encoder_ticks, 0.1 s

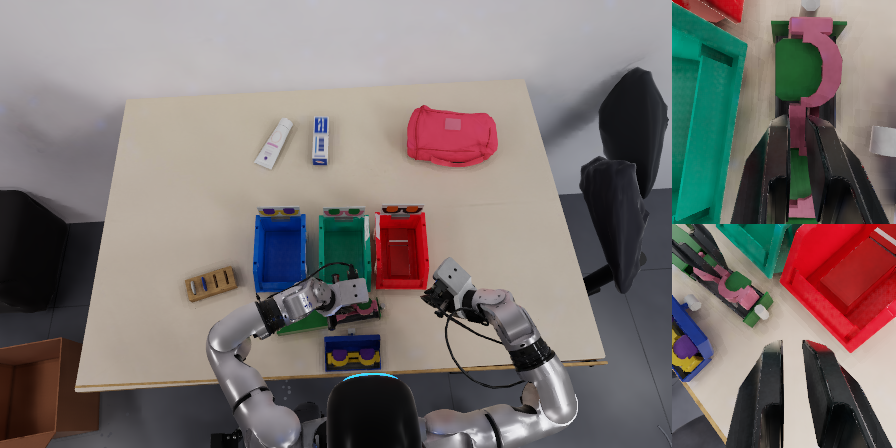R joints -43 -84 15 -15 73 62 38, 274 -149 135, 32 62 -72, 75 -63 -20, 11. L joints -78 46 -67 -7 -52 53 -27, 272 7 47, 7 -53 -85, -99 -15 1, 9. Camera 33 38 1035, 41 0 -91, 0 -100 0
1561,1097,2219,1882,2875,2752,2482,11,1157,2566,1283,1964,1458,2652,1740,9

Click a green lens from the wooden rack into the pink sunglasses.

1561,1097,2219,1882,2875,2752,2482,11,1133,2536,1273,1983,1454,2700,1747,0
